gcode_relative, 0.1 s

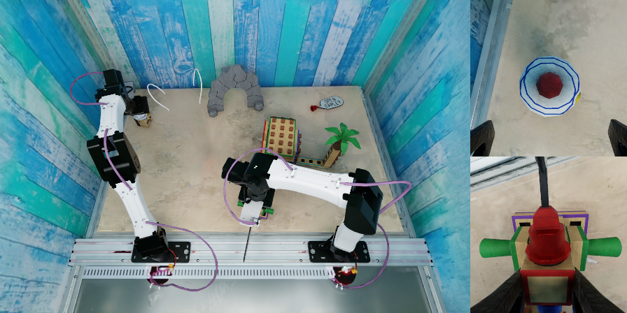R 134 -23 124, -1 -1 -100, 27 96 -1, 31. L 529 453 133, 49 10 -87, 20 -98 0, 87. Camera -152 25 943, 49 2 -87, 0 -100 -2

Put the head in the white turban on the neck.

T1 G91 G1 X0.2 Y0.2 Z-2.5 A0.0 B0.0 C0.0 S0.0
T2 G91 G1 X0.0 Y0.0 Z0.0 A0.0 B0.0 C0.0 S87.5
